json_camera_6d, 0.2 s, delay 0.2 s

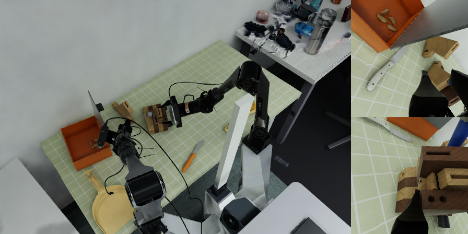R -58 -9 1336, -84 21 50, -22 -97 3, 64. L -219 68 1189, -20 -15 97, 31 -95 -8, 38. Camera 1147, 0 -61 -79
{"right": {"position": [-0.058, -0.009, 1.336], "rotation": [-0.489, 0.090, -0.868, -0.224, -0.974, 0.025], "gripper": 0.064}, "left": {"position": [-0.219, 0.068, 1.189], "rotation": [-0.931, -0.280, -0.235, 0.306, -0.949, -0.082], "gripper": 0.038}}

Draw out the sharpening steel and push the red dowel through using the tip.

{"right": {"position": [-0.058, -0.009, 1.336], "rotation": [-0.489, 0.090, -0.868, -0.224, -0.974, 0.025], "gripper": 0.053}, "left": {"position": [-0.170, 0.003, 1.157], "rotation": [-0.993, -0.101, 0.057, 0.083, -0.965, -0.249], "gripper": 0.038}}
